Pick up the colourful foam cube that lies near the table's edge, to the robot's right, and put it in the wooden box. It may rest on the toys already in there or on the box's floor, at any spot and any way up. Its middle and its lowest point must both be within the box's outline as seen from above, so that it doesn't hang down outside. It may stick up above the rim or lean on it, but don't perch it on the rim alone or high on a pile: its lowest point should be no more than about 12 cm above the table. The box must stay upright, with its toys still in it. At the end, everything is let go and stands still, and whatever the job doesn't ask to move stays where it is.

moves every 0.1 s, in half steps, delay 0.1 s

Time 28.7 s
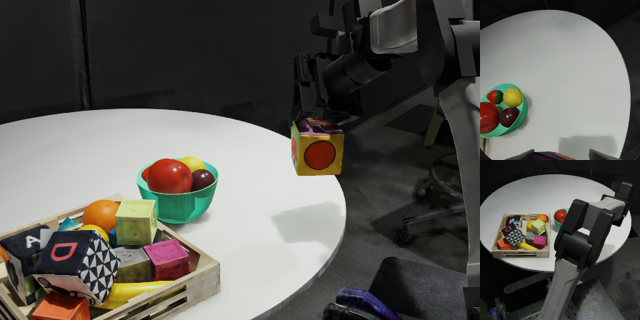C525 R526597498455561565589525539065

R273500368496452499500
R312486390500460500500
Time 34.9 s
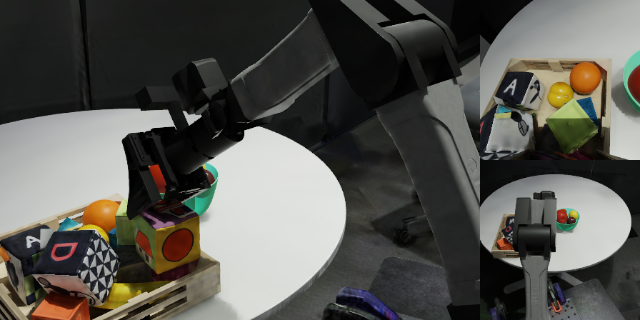C525 R462613452429563532558525577075

R496386505
R503366497
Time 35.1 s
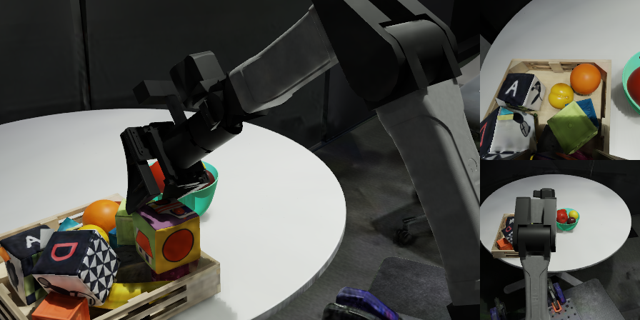C525 R461610453430563532558526577075

R525364471
R541360451
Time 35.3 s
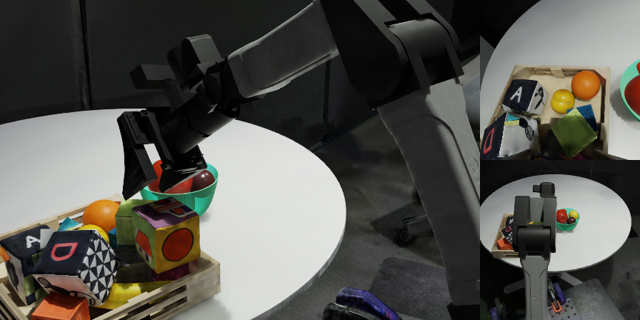C525 R461604453430564532558526577075

R542380447
R541416449
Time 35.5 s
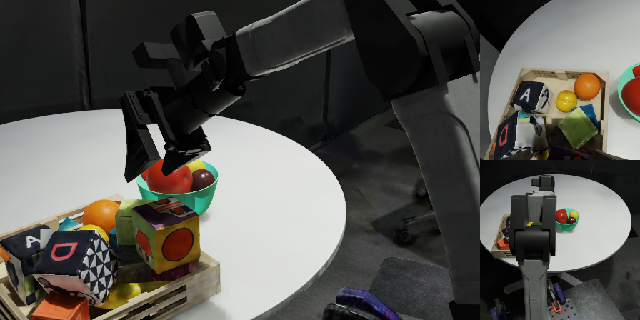C525 R463595451429563533558525578075

R537458454
R534486457494500494500
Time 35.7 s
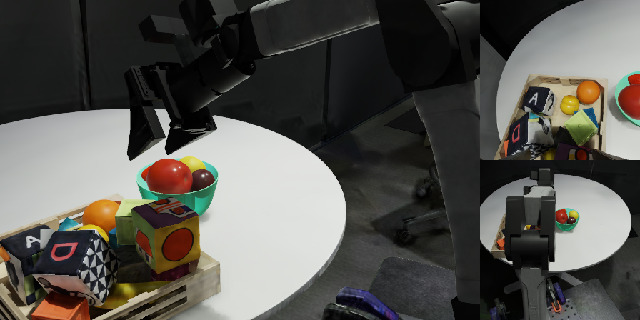C525 R465587448428560534557524578075

R530488462496500494500
R526474467
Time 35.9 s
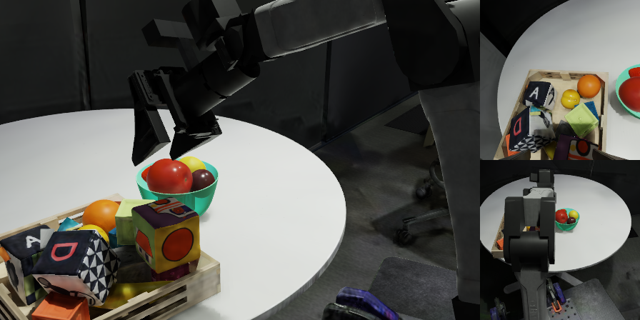C525 R467590446429562533558525578075

R523460472
R519454475
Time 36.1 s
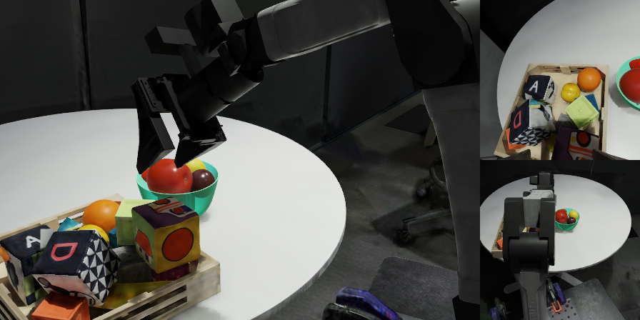C525 R468591444430564532558526577075

R520456473
R517464476
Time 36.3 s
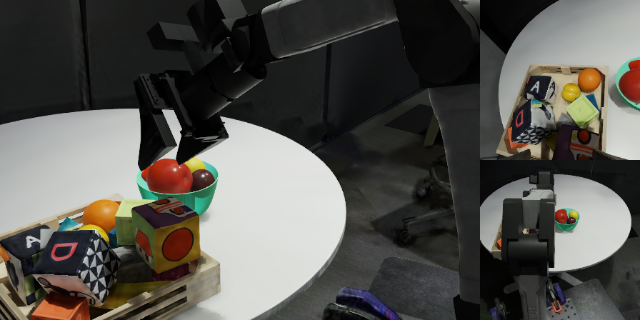C525 R469589443429563532558525577075

R515468482
R512470485
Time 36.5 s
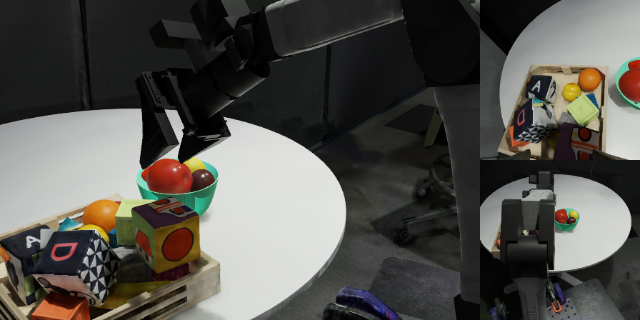C525 R470588443429563533558525577075

R512472485
R510472484
R512472485
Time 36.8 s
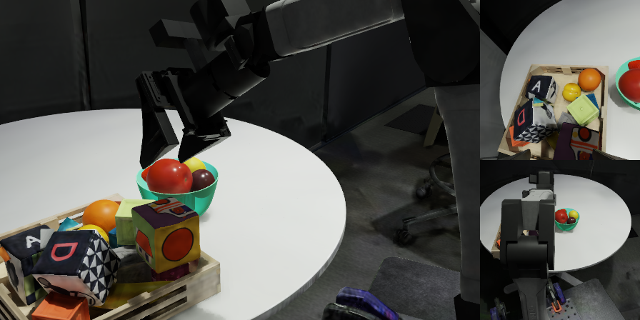C525 R470588442429563533558525577075

R509474486
R505484491
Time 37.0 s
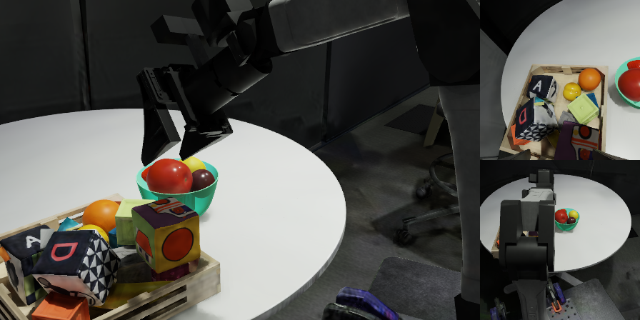C525 R471586442429563533558525577075

R502496494
R501508496
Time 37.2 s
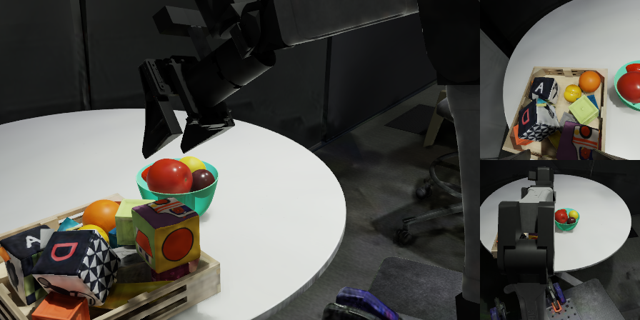C525 R471583441429562534558525578075

R499508497
R498506499
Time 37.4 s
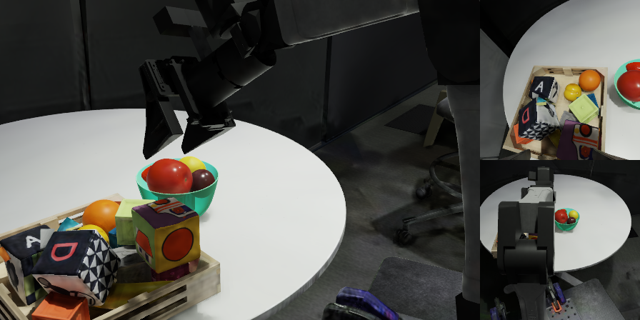C525 R471584441429562533558525577075

R498504499
R497504501
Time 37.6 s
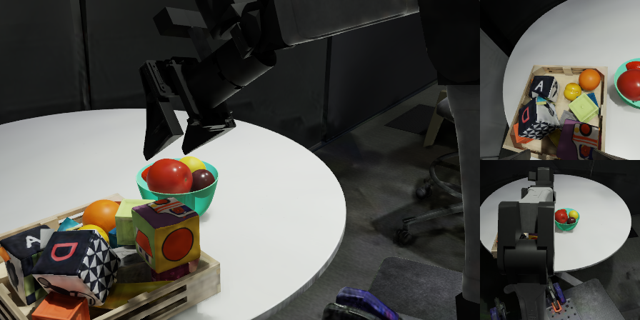C525 R472584441429562533558525577075

R497504501
R497504501
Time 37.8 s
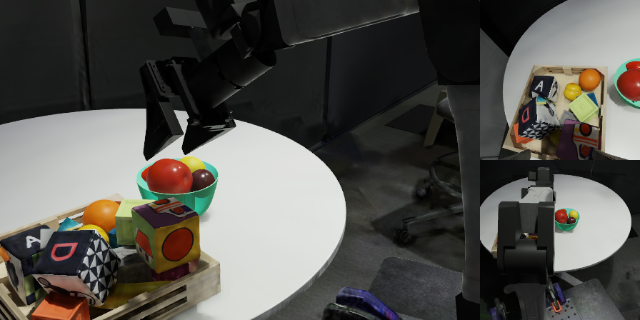C525 R472584441429562533558525577075

R497504501
R497504501
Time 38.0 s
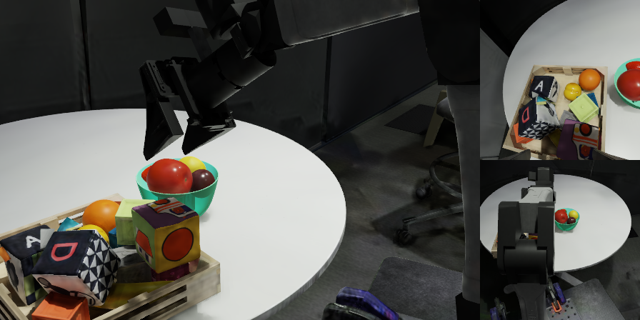C525 R472584441429562533558525577075

R499504502
hold
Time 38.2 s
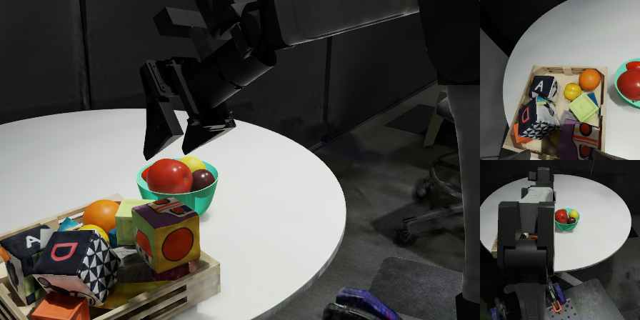C525 R472584441429562533558525577075

hold
hold
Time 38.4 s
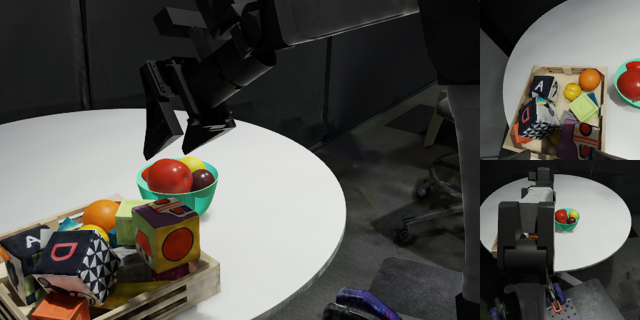C525 R472584441429562533558525577075

hold
hold
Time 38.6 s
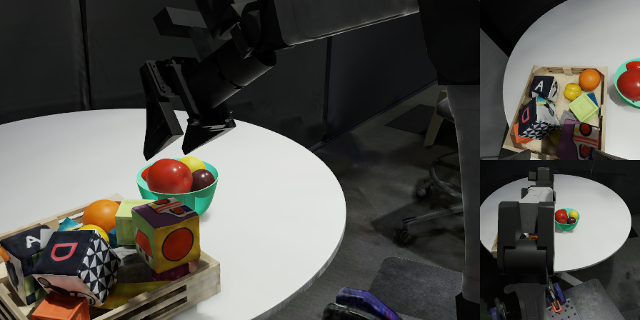C525 R472584441429563533558525577075

done
